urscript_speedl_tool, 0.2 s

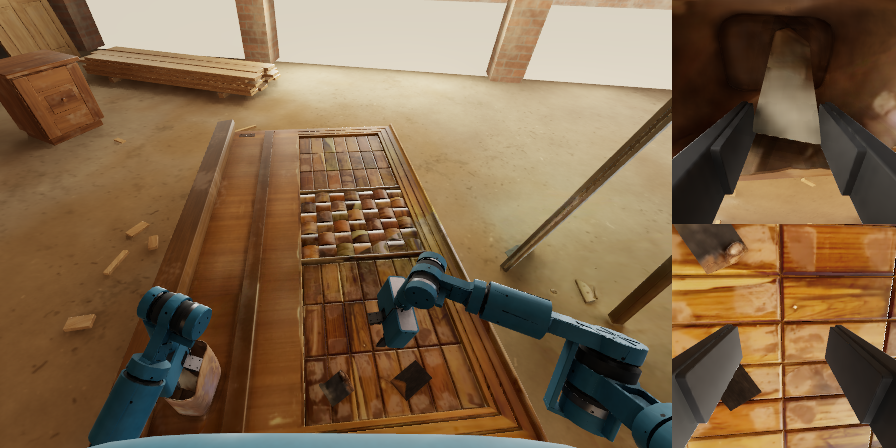R 119 771 422, -24 97 5, -7 -7 99, 54. L -358 758 307, -19 98 1, -4 0 -100, 41. Base. Camera 891, 0 68 74, 100 -1 0

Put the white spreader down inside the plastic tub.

speedl(in_tool([0.016, 0.021, -0.018, -0.03, 0.08, 0.13]), a=5) # right
rq_move(71) # right
speedl(in_tool([0.009, -0.002, 0.027, 0.00, 0.00, 0.00]), a=5) # left
rq_move(120) # left
set_base([0.000, 0.000, 0.00])
